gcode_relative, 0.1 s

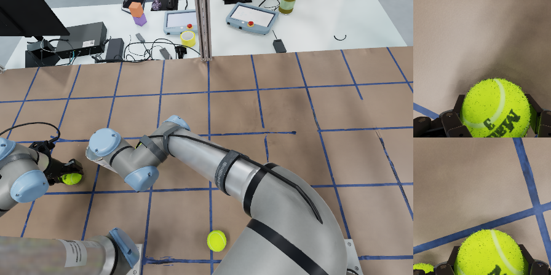R 387 261 29, 0 0 -100, -95 31 0, 64. L 375 562 24, 0 0 -100, 50 -86 0, 64. Camera 183 -28 784, 41 4 -91, -2 -100 -6

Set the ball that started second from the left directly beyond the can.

T1 G91 G1 X-0.2 Y0.2 Z-0.7 A0.0 B0.0 C0.0 S30.4
T2 G91 G1 X0.0 Y0.0 Z0.0 A0.0 B0.0 C0.0 S24.1
